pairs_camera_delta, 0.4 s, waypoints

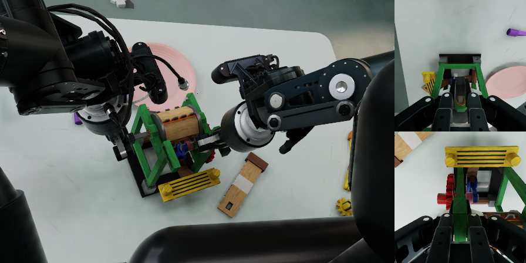R 30 21 803, -35 21 91, -89 24 -40, 13. L -133 12 756, 2 36 93, -39 -86 34, 16. Camera 857, 27 -45 -85

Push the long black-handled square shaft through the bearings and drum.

R: position x=-1 y=-1 z=+0 rotation rx=+0.2 ry=-0.5 rz=+0.0 grip=-13 | L: position x=+15 y=-4 z=+8 rotation rx=-0.2 ry=-0.5 rz=+0.4 grip=-16
